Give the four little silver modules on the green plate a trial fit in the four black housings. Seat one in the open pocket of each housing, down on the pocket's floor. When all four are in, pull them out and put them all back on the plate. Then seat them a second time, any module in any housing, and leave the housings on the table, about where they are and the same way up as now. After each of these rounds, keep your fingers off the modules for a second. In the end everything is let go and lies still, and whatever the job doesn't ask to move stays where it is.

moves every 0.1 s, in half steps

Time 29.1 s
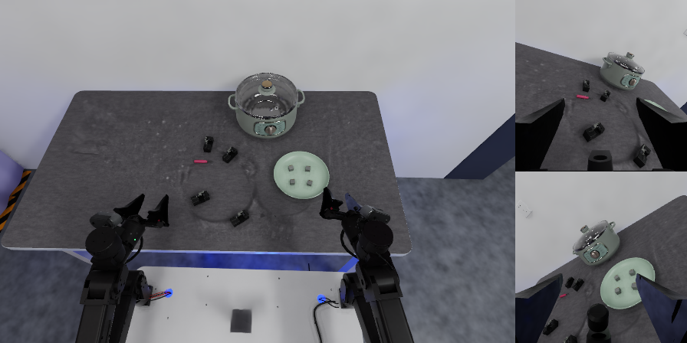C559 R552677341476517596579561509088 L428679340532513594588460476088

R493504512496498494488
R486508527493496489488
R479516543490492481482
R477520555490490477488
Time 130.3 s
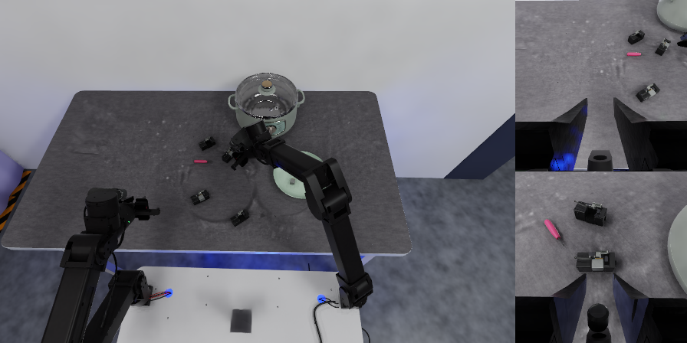C559 R480718402445572543562500578031 L415685341501564577600500498031

R491516507
R488518508
R488516508500498500500
R488514510
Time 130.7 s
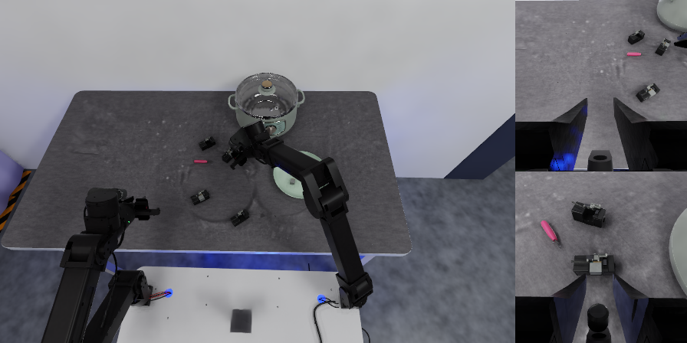C559 R478719404445572543562500578031 L415685341501564577600500498031

R486516508
R490516503
R496512500
R499510502
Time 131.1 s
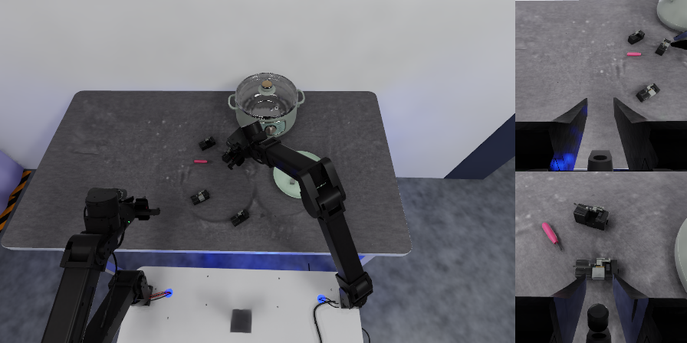C559 R476720404445571543561500579031 L415685341501564577600500498032

R501510503
R502510501
R502512501
R502508501
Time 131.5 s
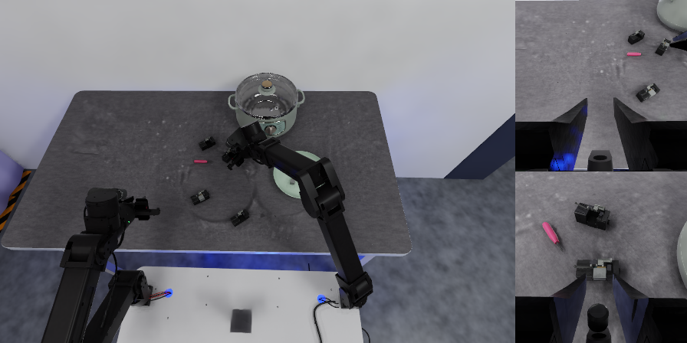C559 R476721404445572542561500579031 L415685341501564577600500498032

R502504501
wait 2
R499506502
R497512503
R497512503
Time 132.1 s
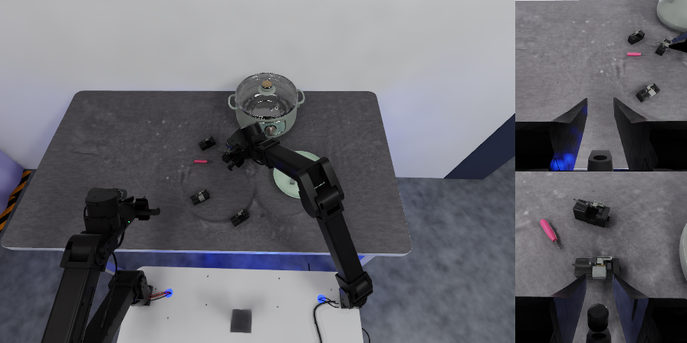C559 R476723404445572542561500579031 L415685341501564577600500498032

R497510503
R496508505
R496508505
R497504503
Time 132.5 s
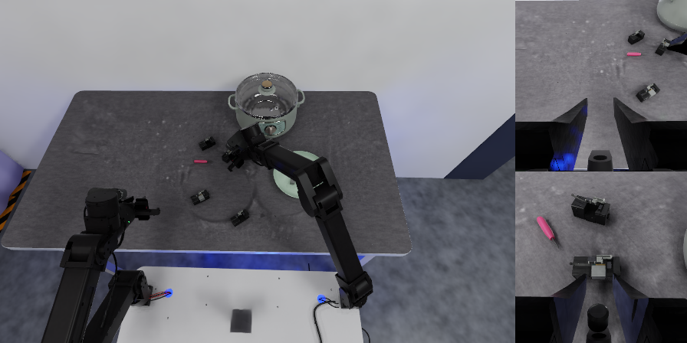C559 R475725405445572542561500579031 L415685341501564577600500498032

hold
hold
hold
R497500501500500500478
R498500499500500500478
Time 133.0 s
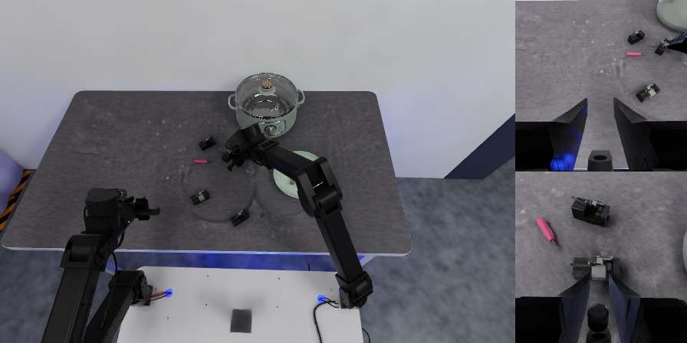C559 R475724405445572542561500579022 L415685341501564577600500498032

R501502498500500500487
R501502498500500500493
R501502498498500499493
R501502498498500499493
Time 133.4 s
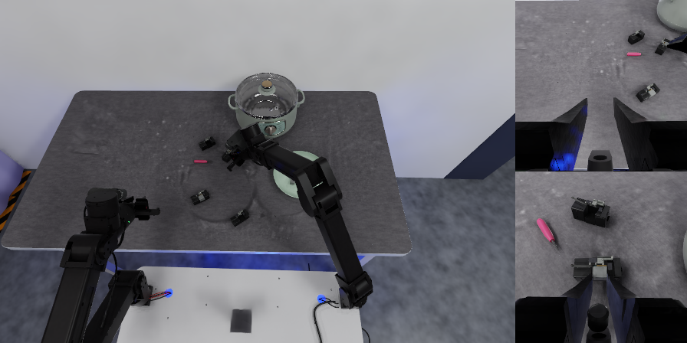C559 R475724405444571543561500579016 L415685341501564577600500498032

R501488498
R503474497
R503456497
R504436500
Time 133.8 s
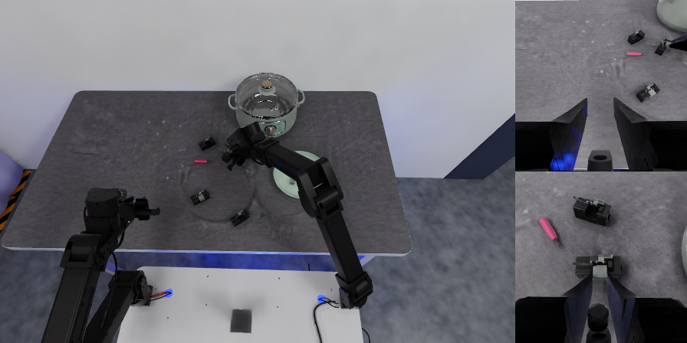C559 R476721404446573541561501579016 L415685341501564577600500498032

R520436499
R536446494
R557466490
R565476486
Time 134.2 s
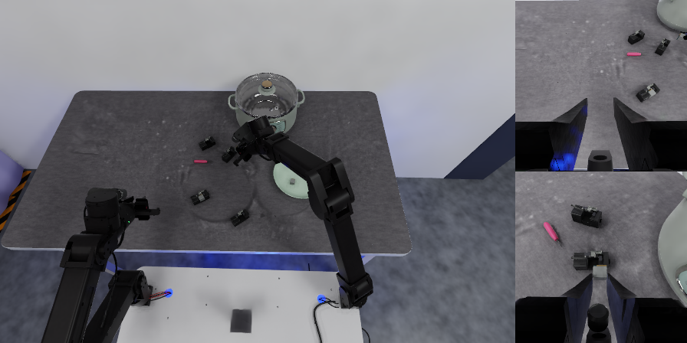C559 R484714403446573542562501578016 L415685341501564577600500498032

R568478485
R565478486503496503490
R563480485505496504490
R565484486505496504490
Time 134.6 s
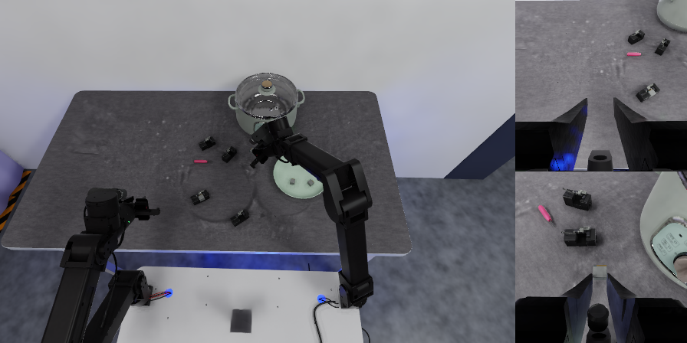C559 R496713400446573541563502578016 L415685341501564577600500498032

R565488486506496502490
R564488488506496502490
R565490486503496503490
R565492486503496503490
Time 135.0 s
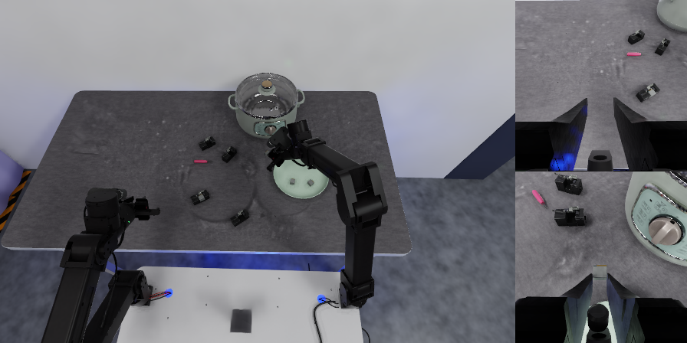C559 R511713397446573542563502578016 L415685341501564577600500498032

R565494486505496504490
R563496485506496502490
R563496485506496502490
R563496485506494502490
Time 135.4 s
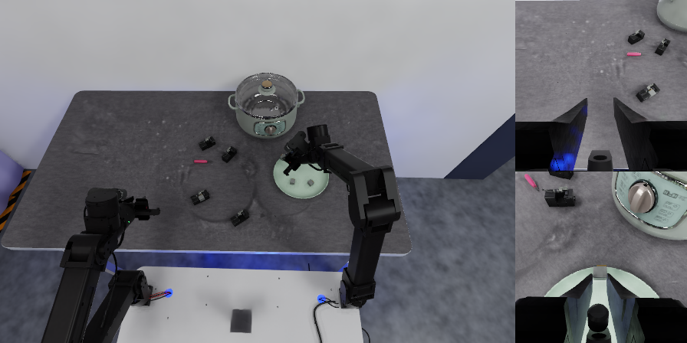C559 R525715394447573542563501578016 L415685341501564577600500498032

R563500485503494503490
R563504485503496503490
R560508482503496503490
R555508484503494503490
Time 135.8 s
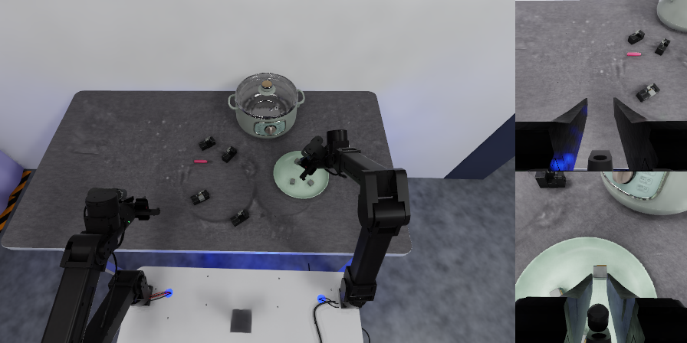C559 R538718391446573542563502577016 L415685341501564577600500498032

R531500490505494504490
R522502491504494501490
R522506491
R515502493503496503490
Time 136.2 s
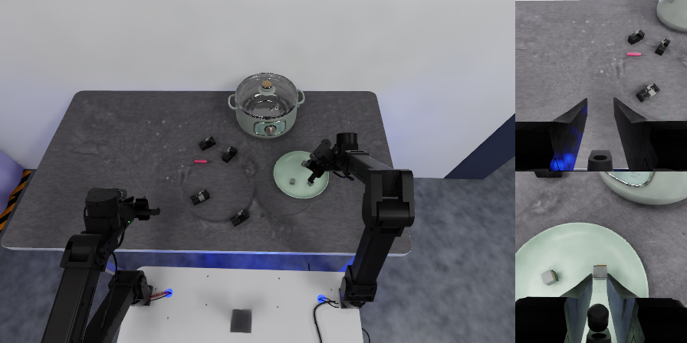C559 R543720390446573542562501578016 L415685341501564577600500498032

R515508493
R508508495
R506506496
R503506499
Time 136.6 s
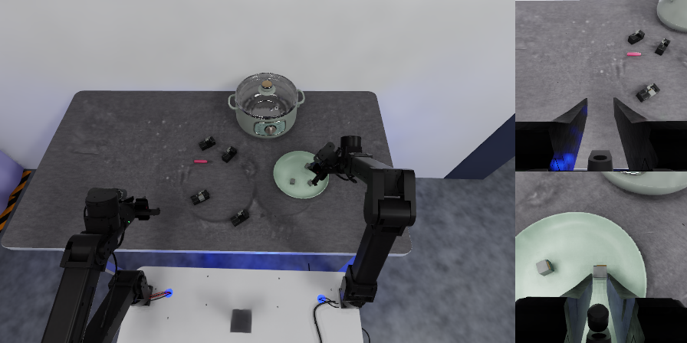C559 R546722389446573542563501578016 L415685341501564577600500498032

R498506499
R498506499
R496506499
R496508499
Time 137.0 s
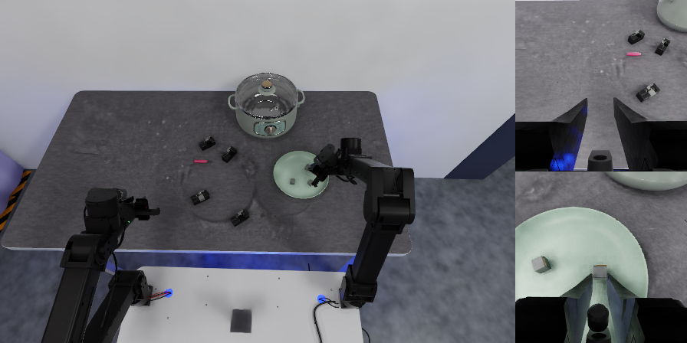C559 R546725389446573542563501578016 L415685341501564577600500498032

R496506499
R496500500
R496494500
R496494500
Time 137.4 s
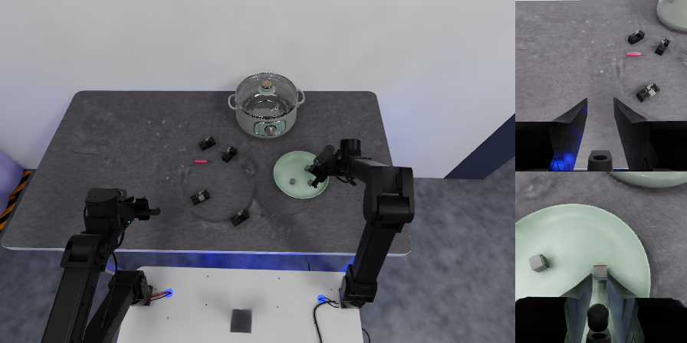C559 R546726389446573542562501578016 L415685341501564577600500498032

R496494500
R496494499
R496494499
R498496499
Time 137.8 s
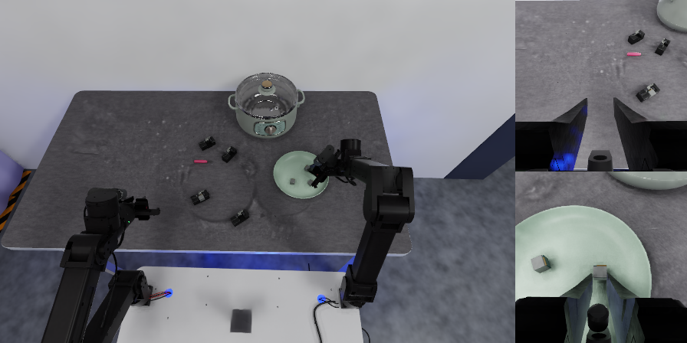C559 R546726389445572542562501579016 L415685341501564577600500498032

hold
hold
hold
R500498500500500500516
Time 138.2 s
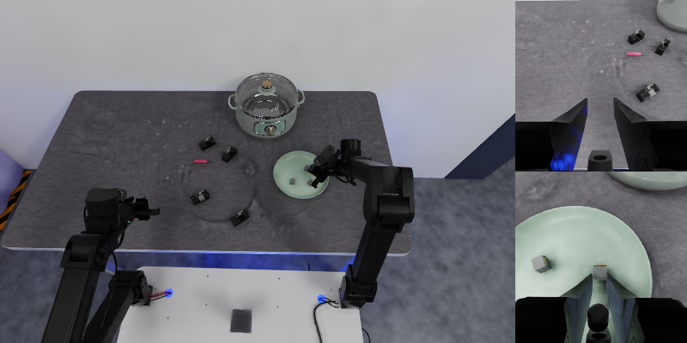C559 R546726389444572542561501579017 L415685341501564577600500498032

R500498500500500500516
R505488498500500500513
R509478493
R497470486500502500500
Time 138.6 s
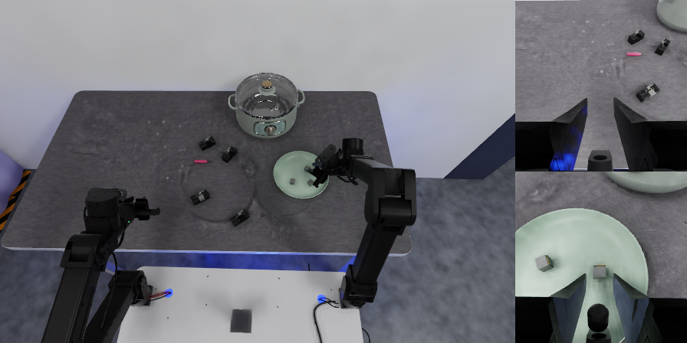C559 R547723388445571543562501579031 L415685341501564577600500498032

R482470480498504499500
R459476474496508499500
R442482472494512498500
R435486473497514497500
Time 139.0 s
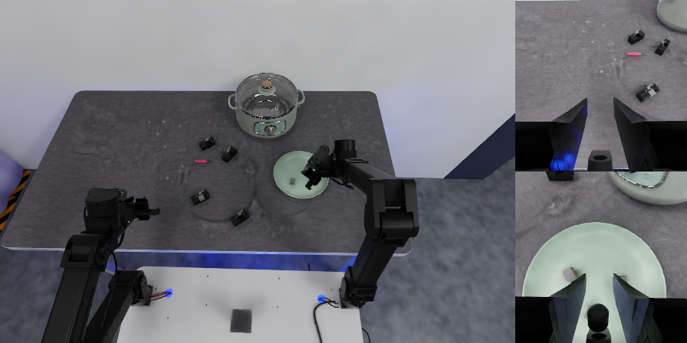C559 R538718383446572544564501577031 L415685341501564577600500498032

R436486478499514497500
R435490480499516497500
R436492482499516497500
R435494484499516497500
